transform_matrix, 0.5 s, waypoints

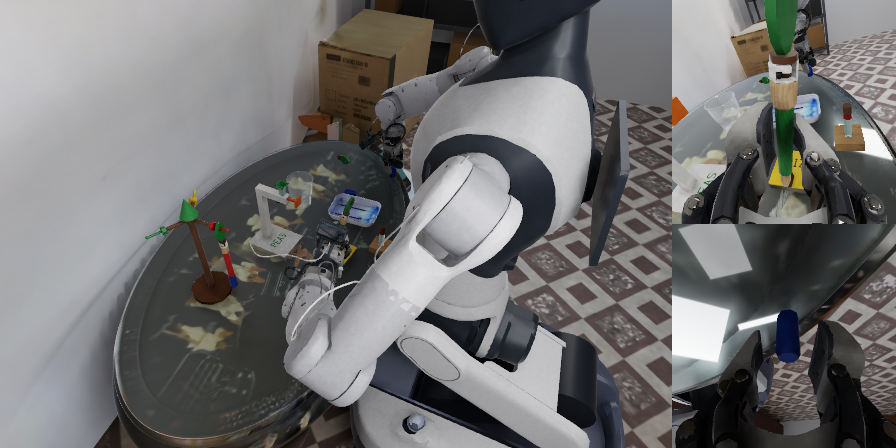R 356 -516 31, -10 3 -99, -21 -98 -1, 39. L 305 7 203, 17 -98 13, -95 -19 -24, 14. Camera -47 700 958, 34 -64 -69, -89 -47 0
right matrix: 0.972 -0.211 -0.101 0.356 -0.209 -0.977 0.031 -0.516 -0.105 -0.009 -0.994 0.031; gripper: 0.039
left matrix: -0.261 -0.951 0.166 0.305 0.080 -0.193 -0.978 0.007 0.962 -0.242 0.126 0.203; gripper: 0.014

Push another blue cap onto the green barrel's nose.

right matrix: 0.973 -0.209 -0.100 0.356 -0.206 -0.978 0.036 -0.514 -0.105 -0.015 -0.994 0.029; gripper: 0.000
left matrix: -0.261 -0.951 0.166 0.304 0.079 -0.193 -0.978 0.007 0.962 -0.242 0.126 0.203; gripper: 0.000
